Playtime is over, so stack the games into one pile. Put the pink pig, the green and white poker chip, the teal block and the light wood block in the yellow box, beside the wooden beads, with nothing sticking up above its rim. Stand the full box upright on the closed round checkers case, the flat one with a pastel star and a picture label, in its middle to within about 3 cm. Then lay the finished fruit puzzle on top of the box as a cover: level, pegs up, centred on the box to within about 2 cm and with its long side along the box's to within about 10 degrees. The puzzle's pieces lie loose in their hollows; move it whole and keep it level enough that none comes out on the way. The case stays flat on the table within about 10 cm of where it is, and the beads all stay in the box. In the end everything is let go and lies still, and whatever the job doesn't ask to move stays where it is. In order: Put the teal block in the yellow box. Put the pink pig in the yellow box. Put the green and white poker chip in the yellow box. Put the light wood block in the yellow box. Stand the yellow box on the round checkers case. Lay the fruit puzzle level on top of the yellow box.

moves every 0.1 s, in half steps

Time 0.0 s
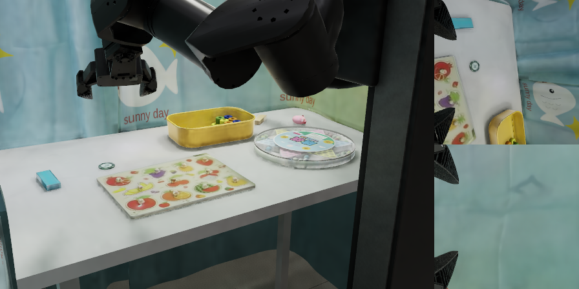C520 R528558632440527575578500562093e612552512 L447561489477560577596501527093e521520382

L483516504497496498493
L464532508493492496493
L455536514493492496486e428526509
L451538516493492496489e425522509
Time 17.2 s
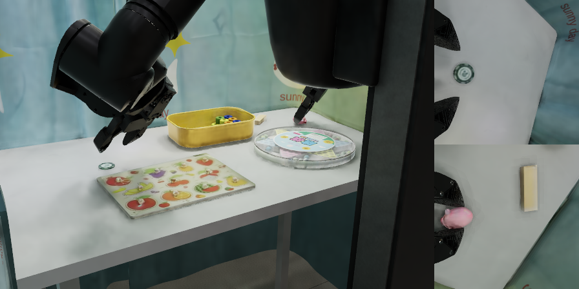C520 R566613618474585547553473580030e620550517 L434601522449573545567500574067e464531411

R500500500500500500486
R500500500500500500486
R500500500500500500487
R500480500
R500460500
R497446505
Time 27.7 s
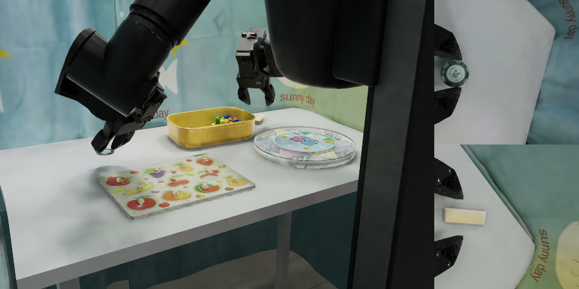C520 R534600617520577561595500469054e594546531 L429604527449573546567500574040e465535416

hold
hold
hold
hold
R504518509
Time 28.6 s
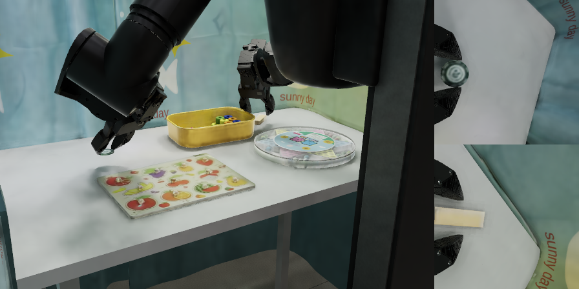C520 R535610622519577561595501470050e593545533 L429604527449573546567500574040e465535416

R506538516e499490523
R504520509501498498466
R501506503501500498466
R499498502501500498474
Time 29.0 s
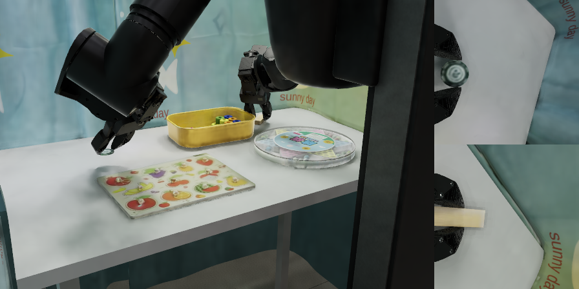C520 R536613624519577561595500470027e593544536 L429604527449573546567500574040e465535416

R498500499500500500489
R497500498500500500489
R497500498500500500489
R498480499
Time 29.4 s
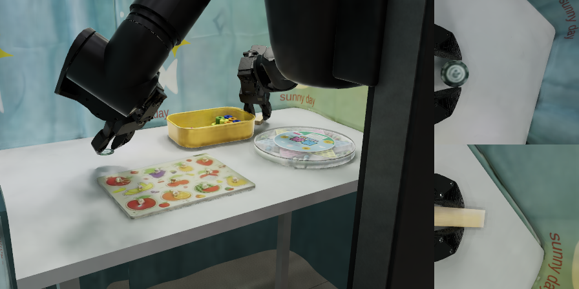C520 R536613623520577561595500470027e593544536 L429604527449573546567500574040e465535416

R500458500
R500448504
R502452504
R502472504
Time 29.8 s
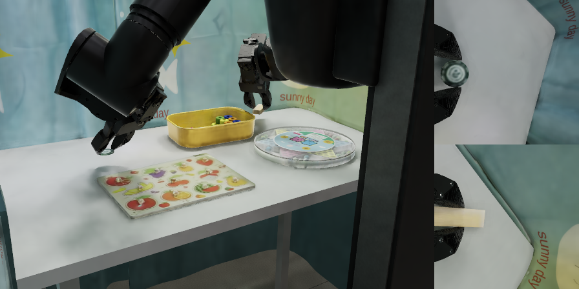C520 R535604623519577561595500470027e595544537 L429604527449573546567500574040e465535416

R501490503e510496511
R503498502e510496511
R502498504
hold
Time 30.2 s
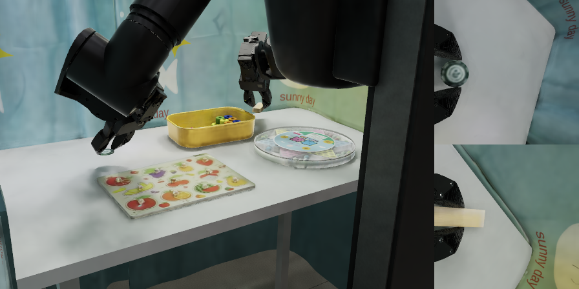C520 R535603624519577561595500470027e596543538 L429604527449573546567500574040e465535416

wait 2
R489478491500494500490
R477456480500488500490
R460452470502482504490
R454460464502478504490
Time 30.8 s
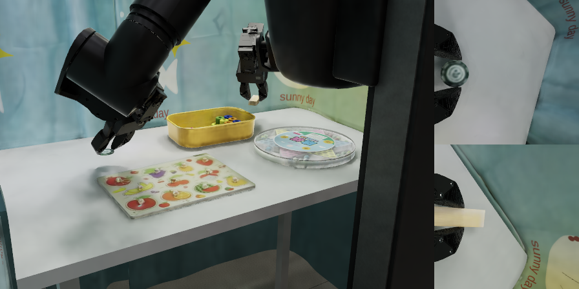C520 R530595620513577563598501479027e598544538 L429604527449573546567500574040e465535416

R450476459502474504490
R448484459504470505490
R447496457504468505490
R445500456504468505490
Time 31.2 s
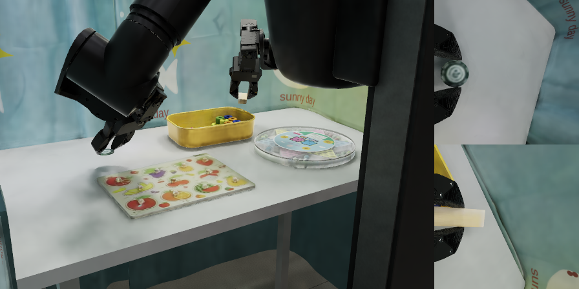C520 R519592612496575566600505500027e602544538 L429604527449573546567500574040e465535416

R446502454503470502490
R449502453502472501490
R449502453500474500490
R448500455500474500490
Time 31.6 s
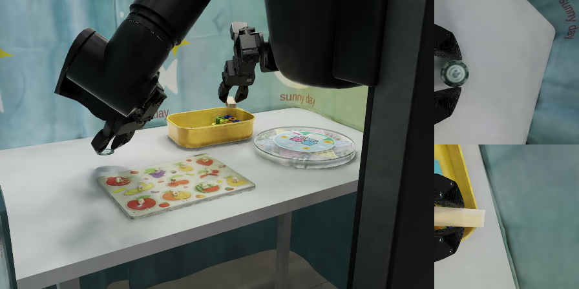C520 R509593602483574565598506520027e602544537 L429604527449573546567500574040e465535416

R446496454499476497490
R448496452500478496490
R444496450499480494490
R446498451497480493490
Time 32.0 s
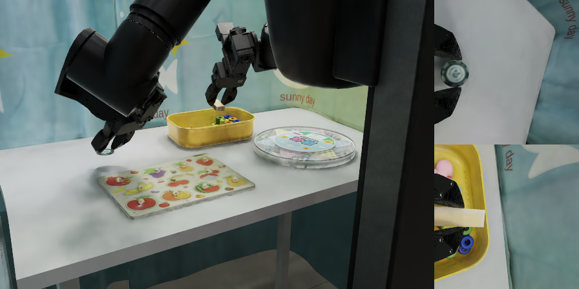C520 R498593593476576561594502535027e598544538 L429604527449573546567500574040e465535416

R450508456498482496490
R455524459500484496490
R474520474500490496490e485492512
R487526487e494492513
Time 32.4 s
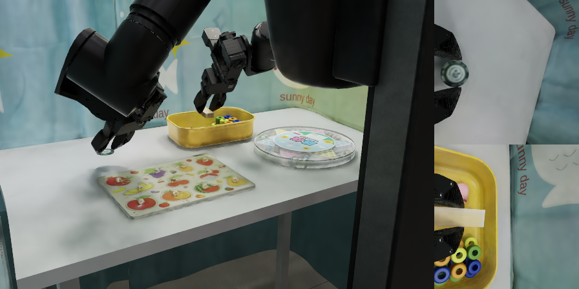C520 R491596586472576558590501543027e593543539 L429604527449573546567500574040e465535416

R497534501501498498490
R500542493
R499526494
R497522493
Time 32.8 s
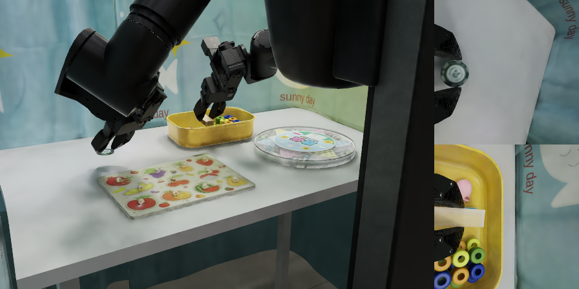C520 R490602586472577558590500543027e593542539 L429604527449573546567500574040e465535416

R498522496
R499522494e501494510
R499518494e501492513
R500514500
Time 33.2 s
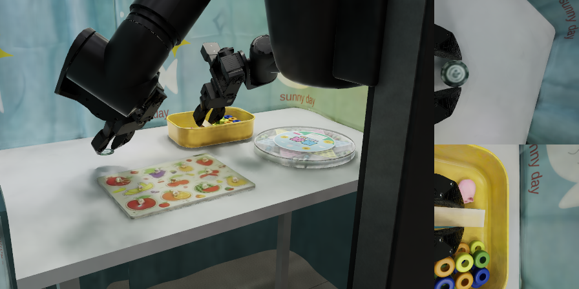C520 R490606586472577558590500543027e593542540 L429604527449573546567500574040e465535416

R500514500
R500514500
R499510497500498500514
R498506496500498500512
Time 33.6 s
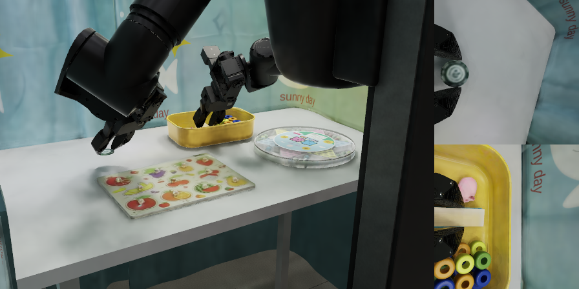C520 R490608586472577558590500544032e593542540 L429604527449573546567500574040e465535416

R499504497500500500509
Re501494510
R498502496e501494510
hold
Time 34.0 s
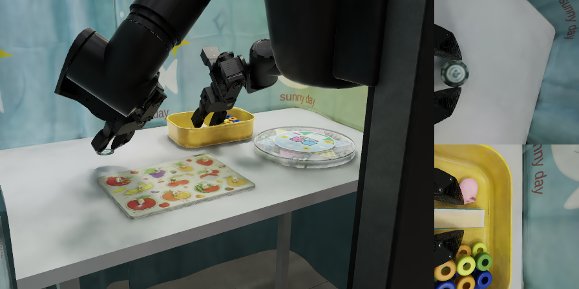C520 R490609586472577558590500544037e592541541 L429604527449573546567500574040e465535416

hold
hold
hold
R500476500 L511482512
R500450500 L525464523500504500490
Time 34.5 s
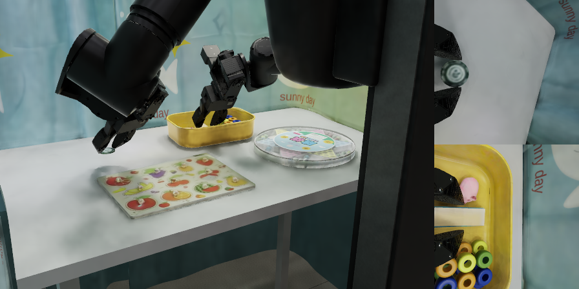C520 R491606585473577558590499544037e593541542 L430602528449573545567501574040e465535417

R498430503 L536454540503508499490
R500426507500502504500 L540458542500508500490
R509430520498508506500 L545466545500510500490
R516436527497512508500 L549472550503510499490
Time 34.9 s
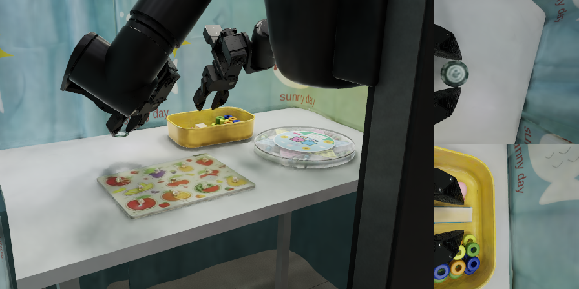C520 R492593587473577558591502540037e595539544 L438595536452573548571501570040e464537422

R527446539497518512500 L550482551502510501490
R533456545496524514500 L552490552500512500490
R538466548495526516500 L552496552500512500490
R534466548494526517500 L550498551500510500490e525526542
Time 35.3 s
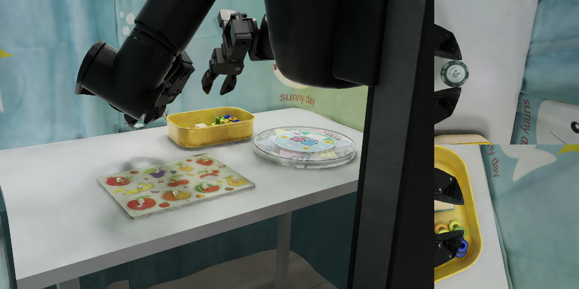C520 R499584596475576560596512524037e600540545 L449593546456573552577501564040e466541431

R534466550494526520500 L553500551501512498490e527526543
R530464550495528526500 L553500551501510498490
R525466549497528527500 L550500548500510500490
R521468549499526528500 L553500551500512500490
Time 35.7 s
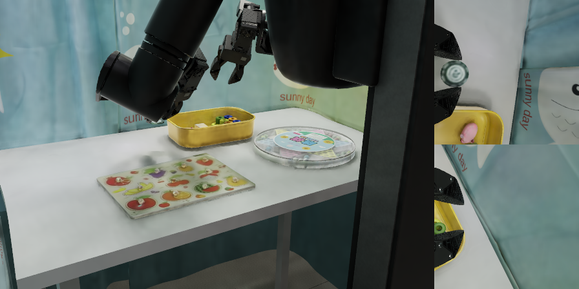C520 R504577607474573563595530504037e604541543 L459593556460573555581500558040e471545440

R519468548501524529500 L550500551500512500490
R523468546501524529500 L551500550500512500490
R527464543502526527500 L551500550500510500490
R530458543502526527500 L553500551500510500490
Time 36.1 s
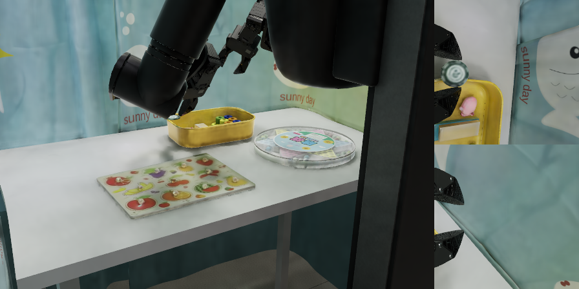C520 R509569617472567569586549488037e607543540 L470593566465574558586500552040e474546449

R528454537501522524500 L553500551500512500490
R534454536501522520500 L551500550500512500490e526506545
R538452534503522518500 L550498551500512500490e526504545
R538452529503522518500 L553498551501510498490
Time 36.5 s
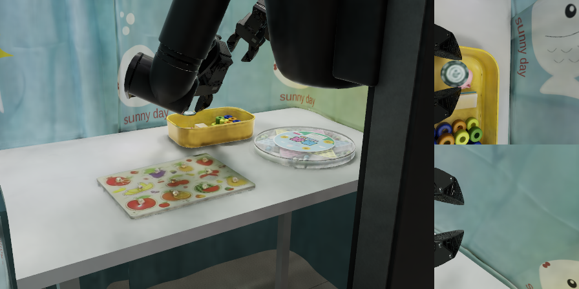C520 R517560625474562574575561475037e608544539 L480593576470574561590500544040e479547458

R539450528502520515500 L549504550502510501490
R539452525502518515500 L551512547500510500490
R524468515504512509500 L530508527500506500490
R520478510501510506500 L517520518500504500490
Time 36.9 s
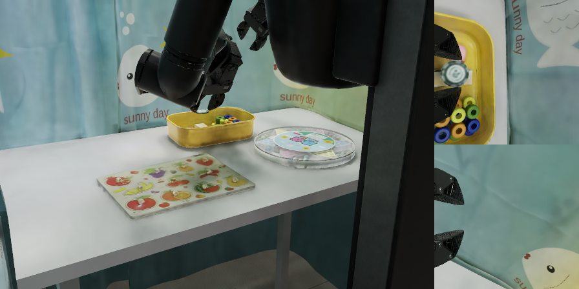C520 R524552629478558578567567468037e608544538 L488595584473573563592500539040e481546465

R520476510500510507500 L512534515e490492512
R520470513502510508500 L514536511499504502490e490492512
R512480508501506506500 L506524506
R503492502 L500522500
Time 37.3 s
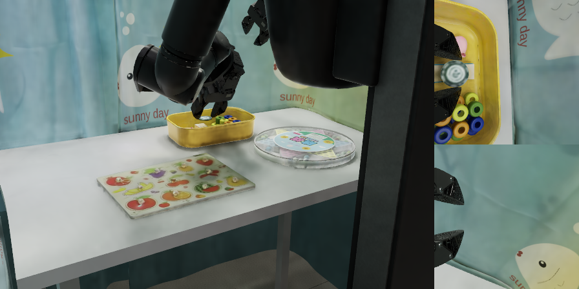C520 R527549631480557580563570465037e608544538 L490600586474573563593500538040e481545467

L499520502
Re506494509 L500522500
Re506494509 L501518498e489494502
R496498500 L502516497e486494503
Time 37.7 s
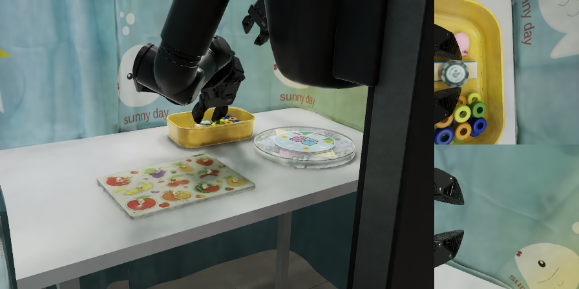C520 R527548631480557580562570465037e608544539 L491604586474573563593500538040e480545467

L497512498
L498512499
L497512501
L497510501
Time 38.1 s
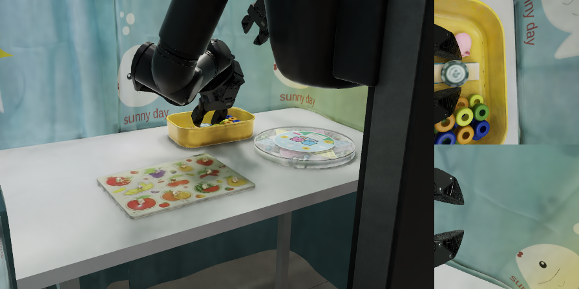C520 R527548631480557580562570465037e608544539 L490606586474573563593500538040e479545468

L500506500500500500514
L500504500500500500511e488494504
L500502500500500500509e488494504
L496502500
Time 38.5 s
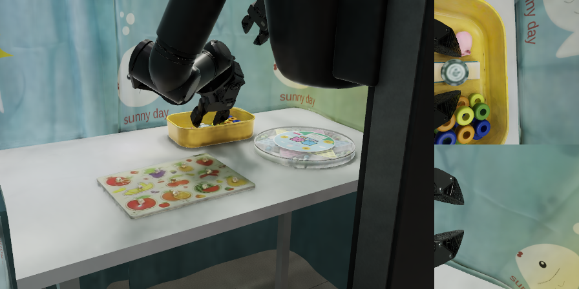C520 R527548631480557580562570465037e608544539 L491607586474573563593500538049e478544468

L496502500
hold
hold
hold
hold
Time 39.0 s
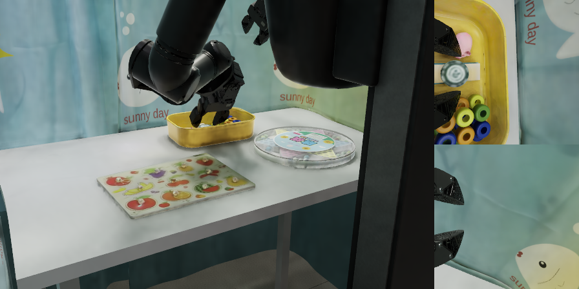C520 R527548631480557580562570465037e608543539 L490607586474573563593500538050e478544468

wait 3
L500476500
L500450500
L485426498499500497500
L472420492497498493500
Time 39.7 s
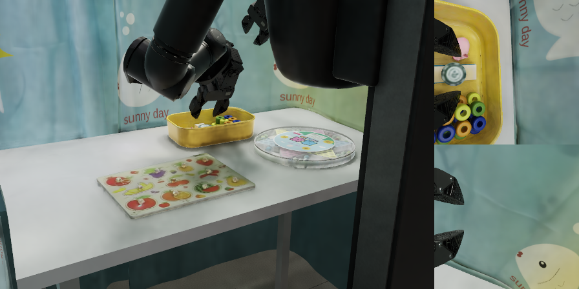C520 R527548631480557580562570465037e608543539 L489597584476575561593499538050e475543468

L452436486494496491493
L447458483492496490493
L437478479491494492489
L440488478489496491492
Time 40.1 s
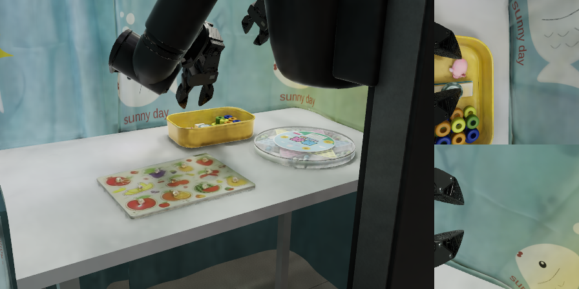C520 R527548631480557580562570465037e608543539 L480590580481581555592495540041e469540467

L461494487494498494495
L464498489496496495492
L470506483493498493493
L462504485493496496495
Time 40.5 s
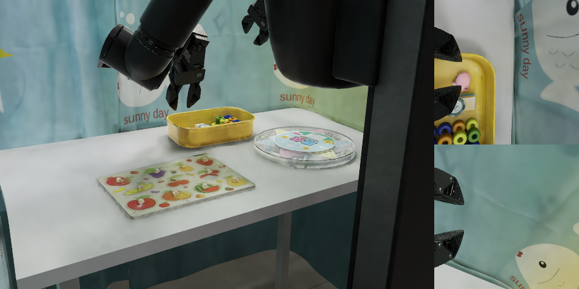C520 R527548631480557580562570465037e608543539 L473591577484584551591492542033e465537467

L472500492
L481504493497498498494
L484506492496500495494
L483504494498500496495
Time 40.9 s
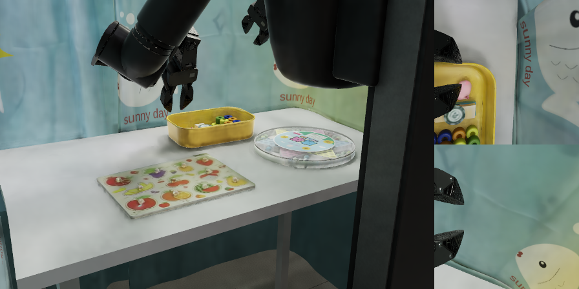C520 R527548631480557580562570465037e608543539 L469592575485586549590491543028e464536466

L484502495497498498500
L490502494
L490500496
L490502496498500499500
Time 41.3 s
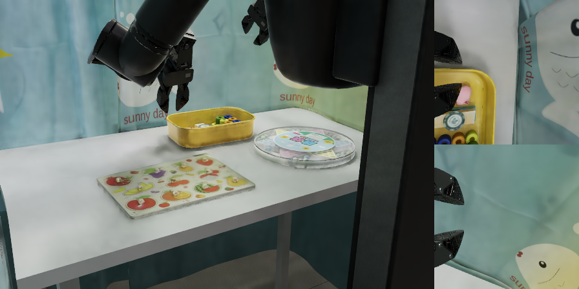C520 R527548631480557580562570465037e608543539 L467592574486587548590491543027e463536466

L490502496
L492500497498500499500
L497500498
hold
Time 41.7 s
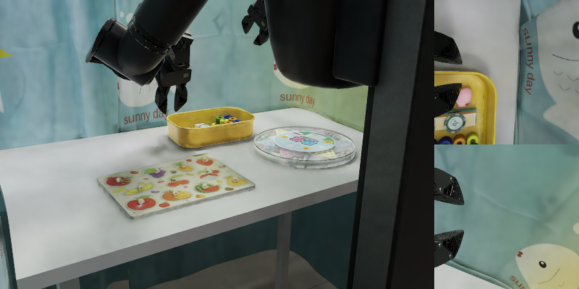C520 R527548631480557580562570465037e608543539 L466592574487587547590490543027e462535466

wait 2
L500522500
L500544500
L507560497498498499500
L509562496
